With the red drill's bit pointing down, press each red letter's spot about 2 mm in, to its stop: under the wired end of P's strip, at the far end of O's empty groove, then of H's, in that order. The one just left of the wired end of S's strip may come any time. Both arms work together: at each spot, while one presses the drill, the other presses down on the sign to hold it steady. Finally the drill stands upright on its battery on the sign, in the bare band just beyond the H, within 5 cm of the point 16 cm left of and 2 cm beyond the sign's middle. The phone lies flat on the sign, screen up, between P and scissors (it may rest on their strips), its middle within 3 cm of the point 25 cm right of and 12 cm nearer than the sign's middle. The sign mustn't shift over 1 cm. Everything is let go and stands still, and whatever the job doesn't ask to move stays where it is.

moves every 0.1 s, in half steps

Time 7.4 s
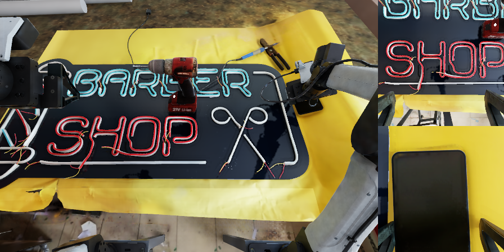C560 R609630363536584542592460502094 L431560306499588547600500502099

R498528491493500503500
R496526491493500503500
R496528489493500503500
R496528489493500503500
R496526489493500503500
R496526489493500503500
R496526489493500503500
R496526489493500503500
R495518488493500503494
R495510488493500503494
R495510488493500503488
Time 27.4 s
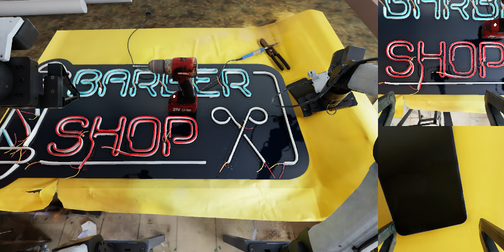C560 R614627343538589523592460503093 L431560306499588547600500502099

R518502502
R516504502
R514506501
R514508501
R512508501
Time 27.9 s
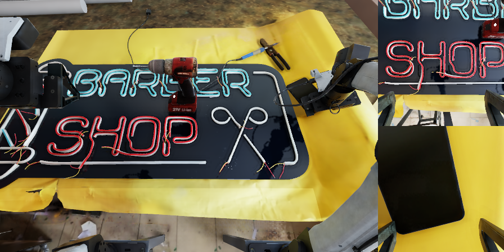C560 R616625343538589523592460503093 L431560306499588547600500502099

R510510500
R510510502
R508512502
R508512502
R506514501
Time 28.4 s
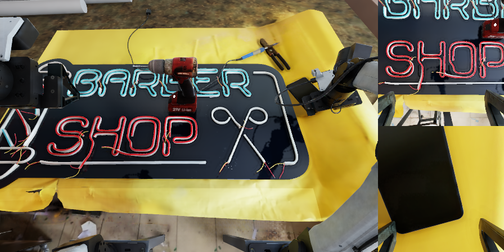C560 R616625343538589523592460503093 L431560306499588547600500502099

R506512501
R506512501
R502510500
R500506502
R493496503
R485488503
R478480507
R462476512503498507500
R446478526503490513500
R436480536503484515500
